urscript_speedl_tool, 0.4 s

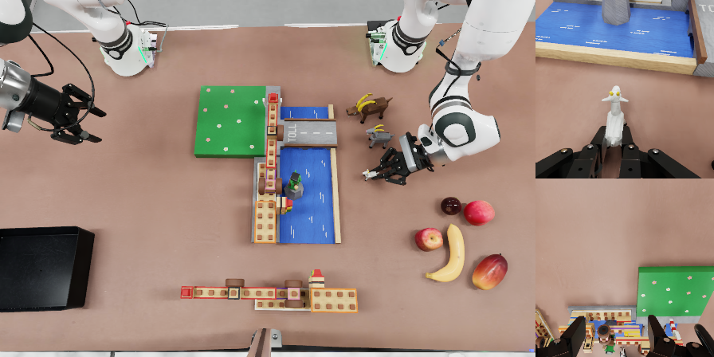R -439 714 391, 48 88 1, 0 -1 100, 68. L 347 1020 371, -70 71 -10, -14 0 99, 19. Camera 1047, -2 94 33, 100 2 0

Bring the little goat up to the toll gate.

speedl(in_tool([0.000, 0.000, 0.000, 0.00, 0.00, 0.00]), a=5) # right
rq_move(62) # right
speedl(in_tool([0.036, 0.000, -0.036, 0.00, 0.00, 0.00]), a=5) # left
rq_move(255) # left
